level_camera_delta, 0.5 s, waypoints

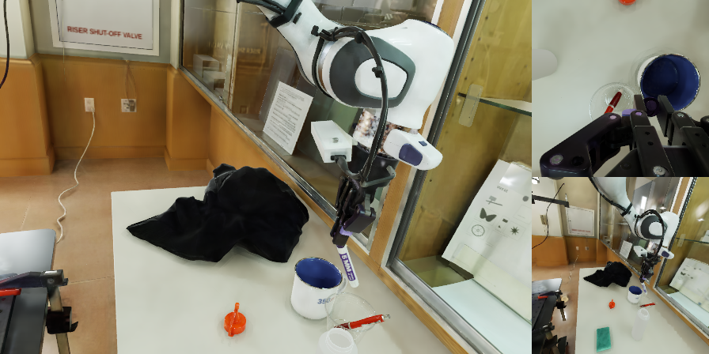R 170 329 523, -16 99 0, -2 0 100, 18. Camera 545, 5 41 91, 99 -12 0

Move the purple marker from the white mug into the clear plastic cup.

R500560495500499498482
